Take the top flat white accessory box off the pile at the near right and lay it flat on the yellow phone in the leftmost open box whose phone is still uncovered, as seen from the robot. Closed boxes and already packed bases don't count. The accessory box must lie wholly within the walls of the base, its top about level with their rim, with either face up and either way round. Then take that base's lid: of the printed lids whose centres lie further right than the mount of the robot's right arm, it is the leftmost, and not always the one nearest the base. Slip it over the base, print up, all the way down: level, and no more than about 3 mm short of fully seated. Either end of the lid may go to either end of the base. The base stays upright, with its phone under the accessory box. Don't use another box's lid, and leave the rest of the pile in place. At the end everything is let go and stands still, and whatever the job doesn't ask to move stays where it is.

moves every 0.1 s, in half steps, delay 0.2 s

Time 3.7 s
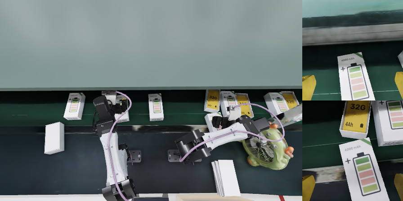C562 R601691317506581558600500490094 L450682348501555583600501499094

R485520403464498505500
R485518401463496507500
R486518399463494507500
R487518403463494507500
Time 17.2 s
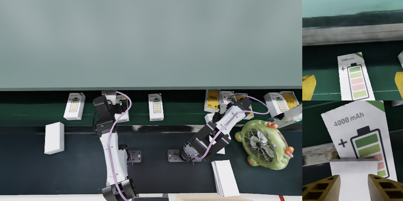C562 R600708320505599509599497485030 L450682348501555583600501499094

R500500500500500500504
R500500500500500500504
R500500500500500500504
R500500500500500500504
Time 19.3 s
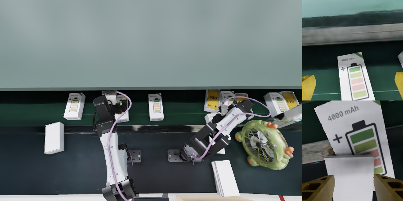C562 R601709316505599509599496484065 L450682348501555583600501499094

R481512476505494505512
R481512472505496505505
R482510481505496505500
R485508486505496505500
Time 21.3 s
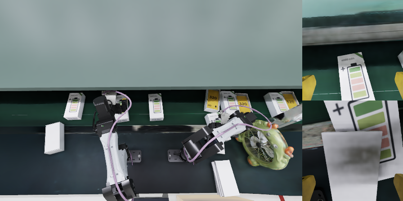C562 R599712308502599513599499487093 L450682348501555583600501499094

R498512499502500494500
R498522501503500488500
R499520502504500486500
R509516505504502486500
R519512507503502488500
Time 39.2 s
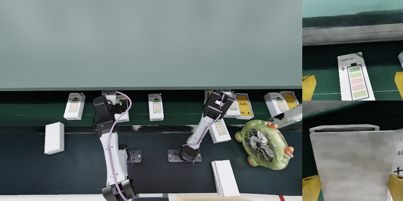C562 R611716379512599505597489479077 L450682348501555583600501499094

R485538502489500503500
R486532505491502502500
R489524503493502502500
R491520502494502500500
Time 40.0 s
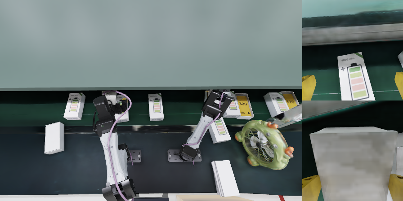C562 R610717380511599505597490480077 L450682348501555583600501499094

R493524494491502502500
R493524494491502502500
R495522497493502502500
R497514497
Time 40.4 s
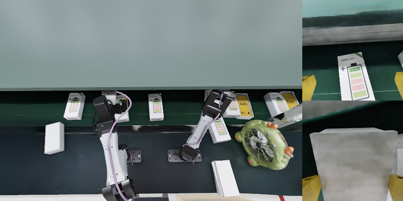C562 R609718380511599504597490480077 L450682348501555583600501499094

R497512497
R497512497
R497512497
R499512498
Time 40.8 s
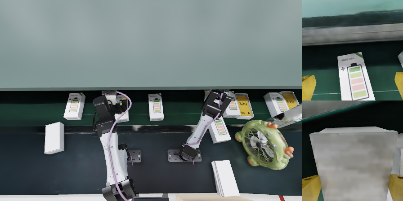C562 R609718380511599503597490479077 L450682348501555583600501499094

R499512498
R499512498
R499506496
R499502496
R502500492
R503498490
R505498489
R507500488
R507502488
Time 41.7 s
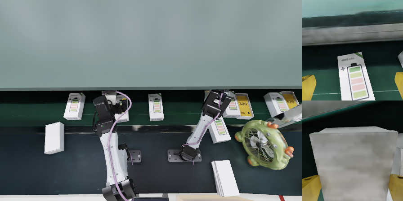C562 R609719380511599503597490479077 L450682348501555583600501499094

R507504488
R507508488
R507510489
R505512489
R503514488
R504514486
R506512487
R506512487
R506512487
R504512486
R504512486
R503512488
R501510488
R501510488
R501510488
R501510488
R501508490
R501510490
R501502490
R500496492
R503490490496498501500
R505484491
R507484489496500501500
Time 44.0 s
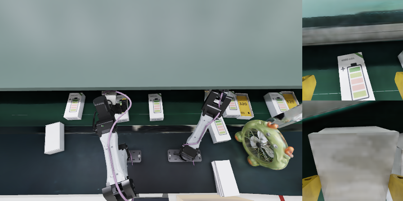C562 R609719380511599503597490479077 L450682348501555583600501499094

R507486488
R505486489
R505486489
R505486489
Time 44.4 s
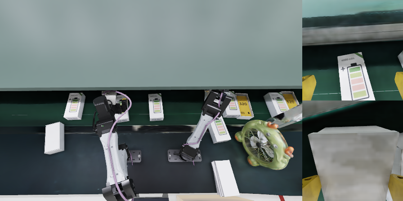C562 R609719380510599502597490479077 L450682348501555583600501499094

R505486489
R505486489
R504486493
R505488497
R505488505
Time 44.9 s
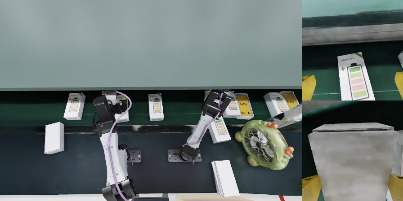C562 R609719378510600499597490479077 L450682348501555583600501499094

R503490511
R501492513505498497500
R501494511
R502494509
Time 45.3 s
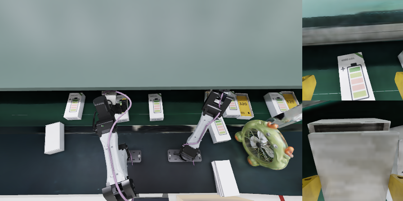C562 R610718378510599498597490479077 L450682348501555583600501499094

R500496506
hold
hold
hold
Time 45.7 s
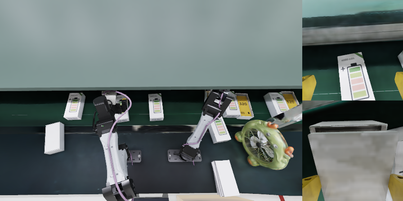C562 R610717378511599499597490479077 L450682348501555583600501499094

R500506500
R501510498496502501500
R501514498
R501518498493502502500
R501520498
R501518498
R499514496
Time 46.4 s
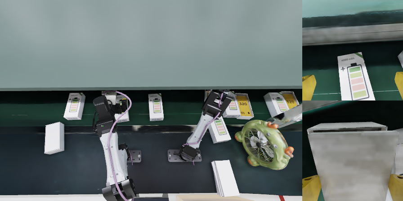C562 R611719379511599499597489479077 L450682348501555583600501499094

R499514496
R499514496
R497514495
R497514495
R499514496
R499512496
R499512496
R499512498
R499512498
R499504496
R499496496
R498492493
R498490493
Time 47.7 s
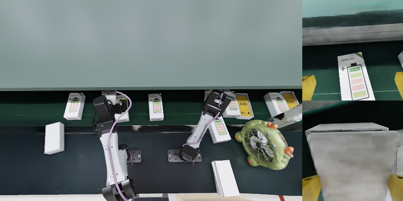C562 R611719379510599498597489479077 L450682348501555583600501499094

R499490489
R497490487
R497494487
R495496488
R495500488
R494502490
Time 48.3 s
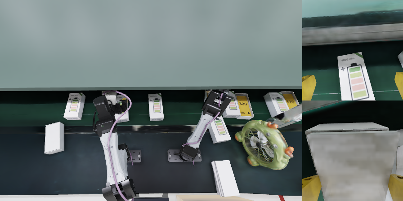C562 R611719379510599498597490479077 L450682348501555583600501499094

R494504490
R494504490
R494502490
R494502490
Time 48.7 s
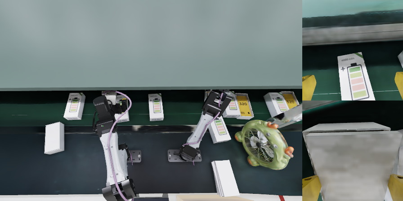C562 R611720379510599498597489479077 L450682348501555583600501499094

R494502490
R494502490
R494502490
R494502490
R494502490
R496502491
R497500495
R498500499500500500500
R498498499
R499496498
R497496497498500499500
R495496495
R493496494496500501500
R491498494
R493496494
R494496492
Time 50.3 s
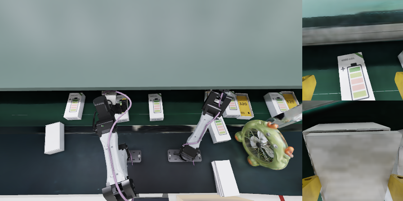C562 R611720379510599498597489479077 L450682348501555583600501499094

R494496492
R493496494
R494496492
R494496492
R493498494
R493498494
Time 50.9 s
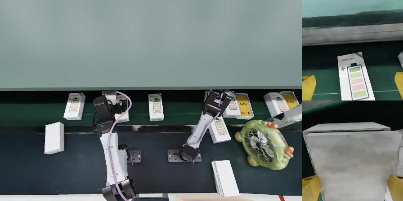C562 R611720379511599498597489479077 L450682348501555583600501499094

R493498494
R493498494
R495498495
R495498495
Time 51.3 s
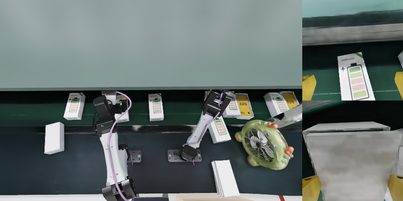C562 R611720379511599497597489479077 L450682348501555583600501499094

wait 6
R498498501
R495500503
R493500502
R491500504
R491500504
R491500504
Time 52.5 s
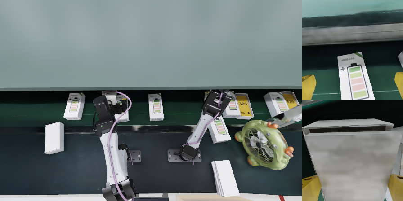C562 R610720378511599495597489479077 L450682348501555583600501499094

R493500504
R493498502
R493498502
R493500502
R495498503
R495498503
R495496503
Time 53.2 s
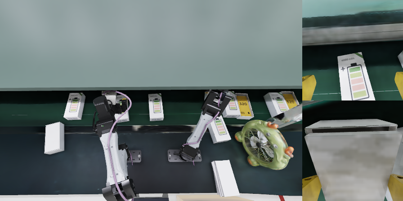C562 R609720378511599495597489480077 L450682348501555583600501499094

R495496503
R495496503
R495496503
R495496503
R497496503
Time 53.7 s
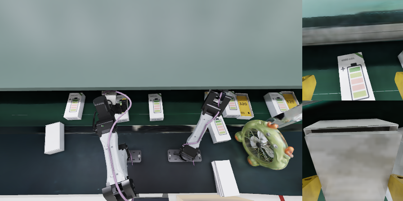C562 R609721378511599495597488480077 L450682348501555583600501499094

R497496503
R497496503
R497496503
R497496503
R497496503
R497496503
R497496503
R499496502
R499496502
R499496502
R499496502
R499496502
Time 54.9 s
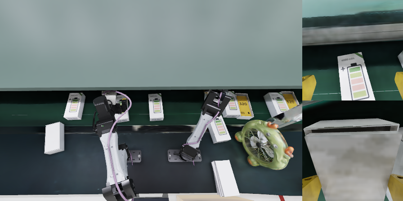C562 R609721378511599495597488479077 L450682348501555583600501499094

R499496502
R499496502500500500517
R501496502500500500517
R503496503501502498512
R517498505503502495500
R524500502504504493500
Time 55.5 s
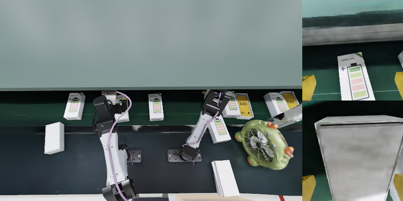C562 R605720378508600494598491481093 L450682348501555583600501499094

R524502504502504492500
R518476503502502494500
R516452500
R511452468503496497500
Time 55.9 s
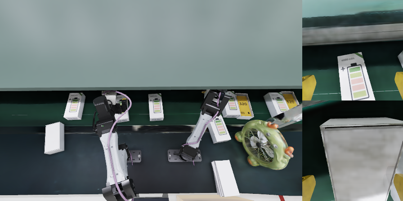C562 R606719379509600496598490480093 L450682348501555583600501499094

R500474430500488500500
R495496418496486501500
R501494428505482497500
R506498439514478495500
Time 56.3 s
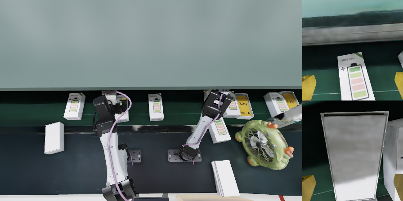C562 R606712370509600496598490481093 L450682348501555583600501499094

R502508432513474497500
R504508431513472497500
R505506433516472496500
R501508436516472496500
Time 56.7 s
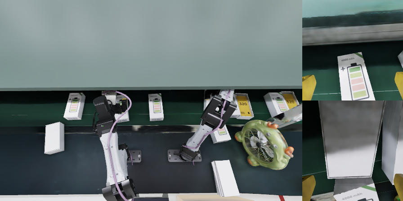C562 R605710357511599501599490489093 L450682348501555583600501499094

R499508434515470498500
R498510431515470498500
R497512433515470500500
R495512432513470499500
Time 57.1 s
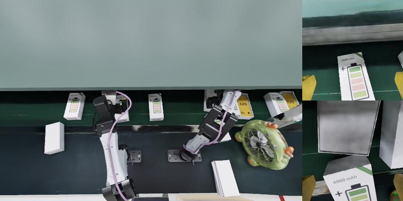C562 R605709344512599509599488497093 L450682348501555583600501499094

R495510443513470499500
R493512450510472501500
R492514461508474500500
R491516473506478502500
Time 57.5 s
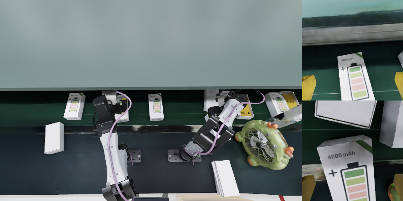C562 R605709331513598516599486505093 L450682348501555583600501499094

R492526483505482503500
R492532492503484503500
R493536494503488503500
R493534496503490503500
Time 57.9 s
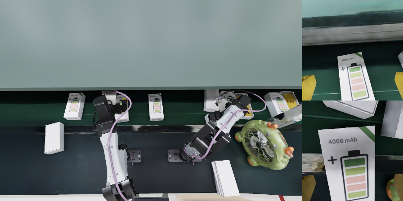C562 R605710327512597519598486511093 L450682348501555583600501499094

R497528497503492503500
R497528497503492503500
R495530495503492503500
R493528496503492503500
